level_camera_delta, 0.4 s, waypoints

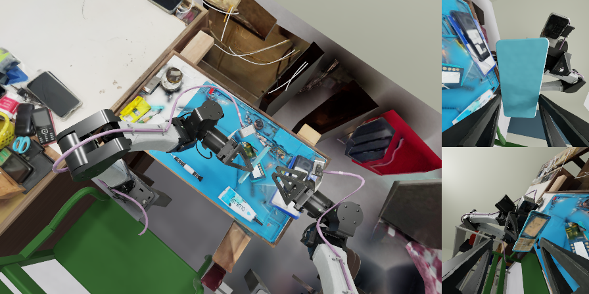R 150 744 113, -77 1 64, 31 88 35, 72. L 74 793 139, 77 18 -61, 3 -97 -24, 57. Camera 963, 0 97 24, 100 0 0

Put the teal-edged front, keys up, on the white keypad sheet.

R500500500500499500501 L510471489514505470497
